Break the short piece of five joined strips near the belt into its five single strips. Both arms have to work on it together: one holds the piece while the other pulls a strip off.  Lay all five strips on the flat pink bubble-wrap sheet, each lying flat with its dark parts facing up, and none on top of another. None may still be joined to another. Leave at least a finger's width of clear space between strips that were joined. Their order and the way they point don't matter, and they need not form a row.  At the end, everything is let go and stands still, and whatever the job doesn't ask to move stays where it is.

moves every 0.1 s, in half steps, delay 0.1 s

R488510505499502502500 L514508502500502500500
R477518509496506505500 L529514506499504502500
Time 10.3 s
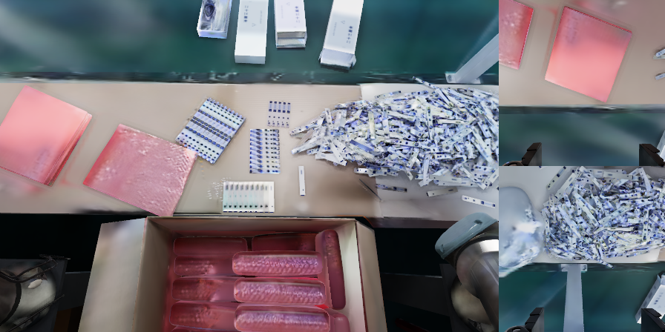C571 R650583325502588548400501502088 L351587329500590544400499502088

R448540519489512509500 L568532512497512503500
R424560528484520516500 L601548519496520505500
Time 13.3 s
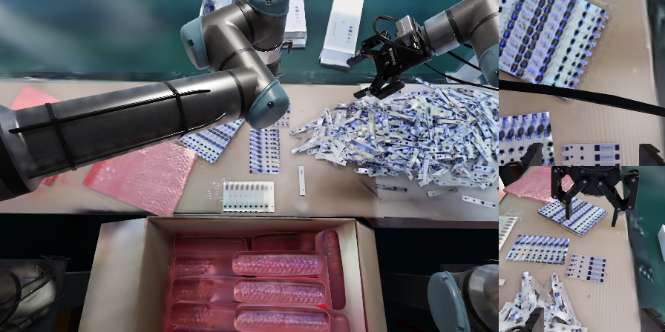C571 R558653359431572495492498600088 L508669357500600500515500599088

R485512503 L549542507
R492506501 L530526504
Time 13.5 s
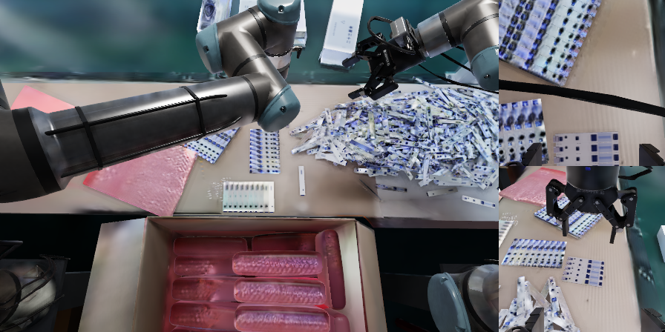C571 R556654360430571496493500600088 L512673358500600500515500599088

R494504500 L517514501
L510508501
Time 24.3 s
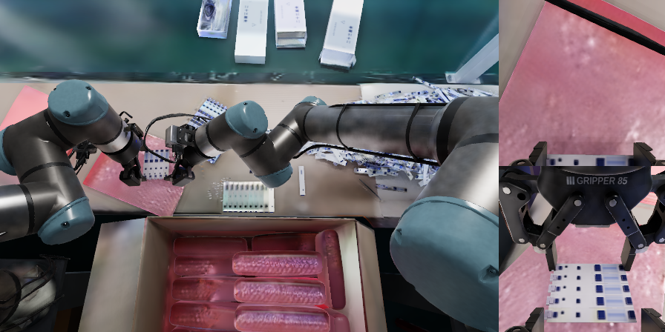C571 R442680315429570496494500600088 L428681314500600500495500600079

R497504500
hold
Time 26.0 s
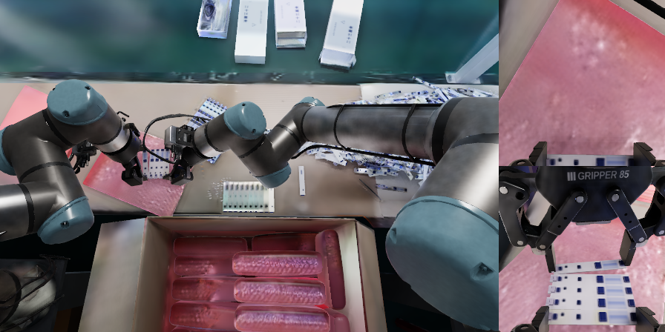C571 R441681315429571496494500600080 L427681314500600500483500599079

L461500496
L434498497500504500490
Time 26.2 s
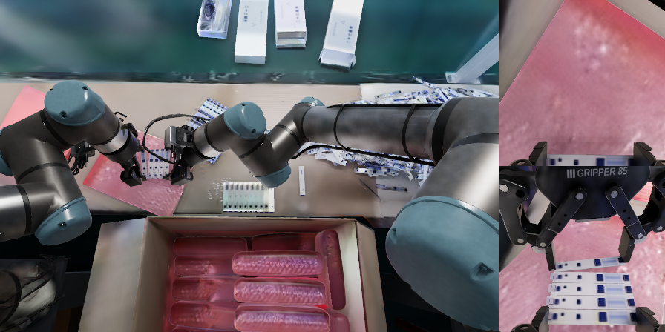C571 R441681315429571496494500600080 L426681314500600500482500598079

L410498498500514500490
L396498499500520500490
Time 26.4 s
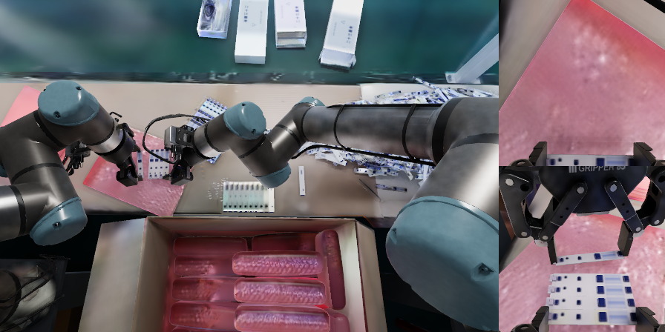C571 R441681315429571496494500600080 L423681314500600500482500598079

L388500500499524502490
L396506499499522502490
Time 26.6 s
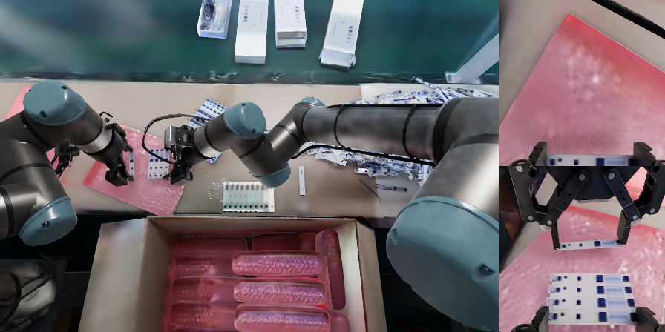C571 R441681315429571496494500600080 L417681314500600500486500599079

L406514500499518502490
L429524498500512500490
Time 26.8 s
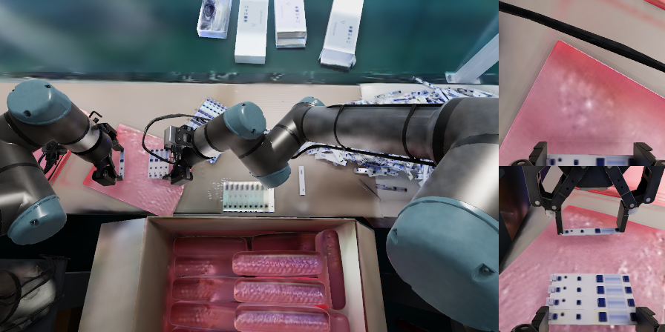C571 R441681315429571496494500600080 L411681314500600500491500600079

L449532499500506500490
L467532499
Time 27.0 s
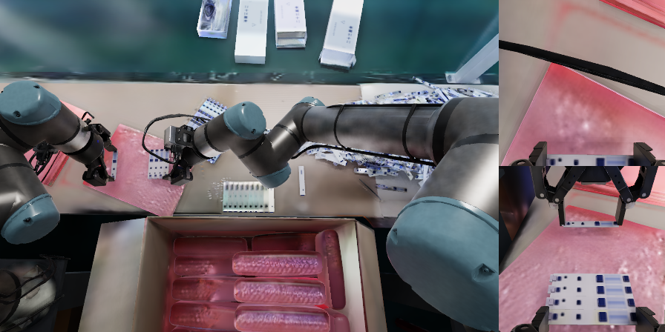C571 R441681315429571496494500600080 L406682314500600500494500600079

L480530499
L488522498
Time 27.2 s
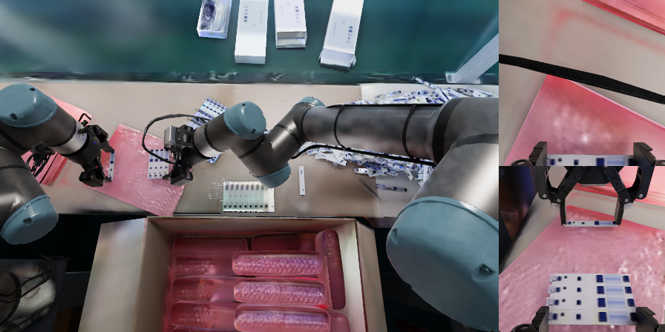C571 R441681315429571496494500600080 L404684314500600500494500600079

L494514498
L497510497
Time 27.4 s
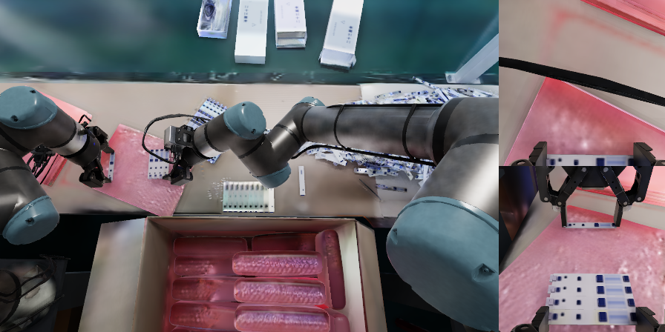C571 R441681315429571496494500600080 L403685314500600500494500600079

L497506497
L497504497
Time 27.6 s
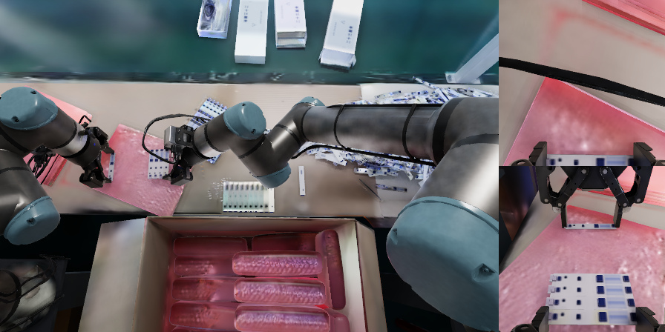C571 R441681315429571496494500600080 L403685314500600500494500600079

L498504499
hold
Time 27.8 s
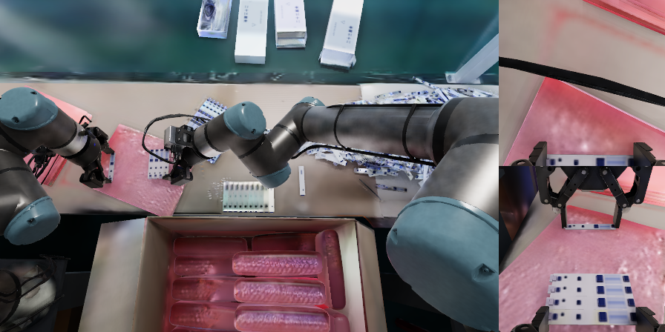C571 R441681315429571496494500600080 L403686314500600500494500600079

hold
hold
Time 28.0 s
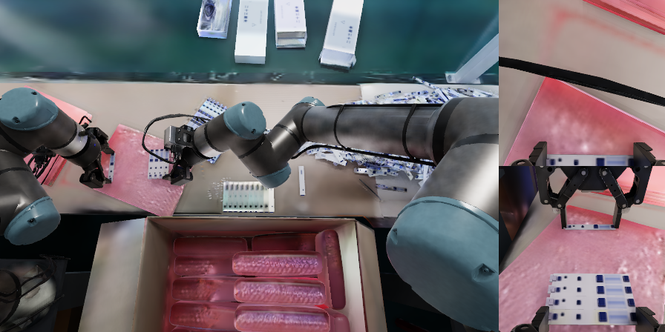C571 R441681315429570496494500600080 L403686314500600500494500600079

hold
hold
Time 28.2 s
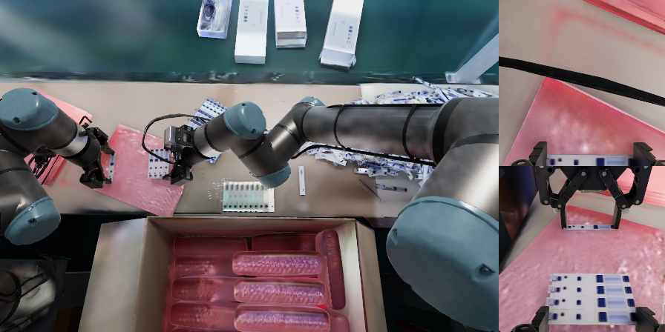C571 R441681315429570496494500600080 L403686314500600500494500600079

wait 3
L500498500500500500514
L500496500500500500508
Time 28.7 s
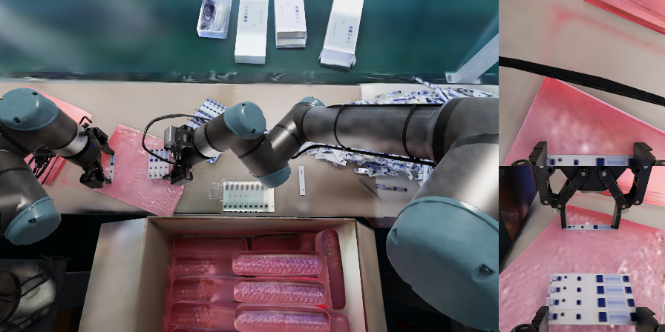C571 R441681315429570496494500600080 L403686314500600500494500600079

L502484501500500500508
L504470501500500500508
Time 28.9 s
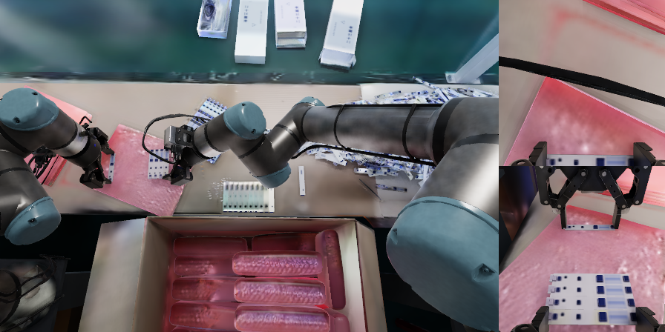C571 R441681315429570496494500600080 L403686314500600500494500600082

L533454501
L561444502
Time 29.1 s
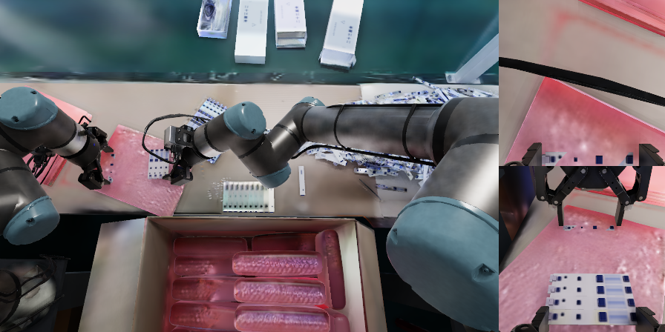C571 R441681315429570496494500600080 L403685314500600500494500600087

L591450501
L611460502
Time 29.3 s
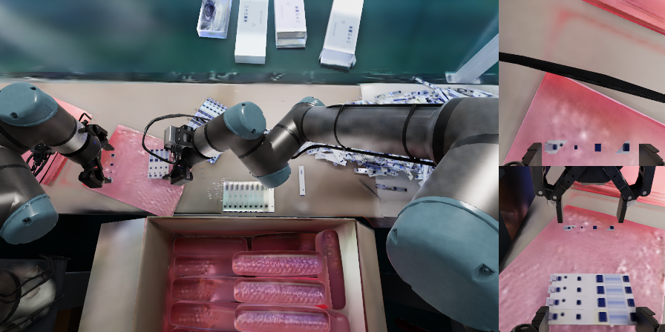C571 R441681315429570496494500600080 L406682314500600500494500600087

L617474501
L617488501500502500500
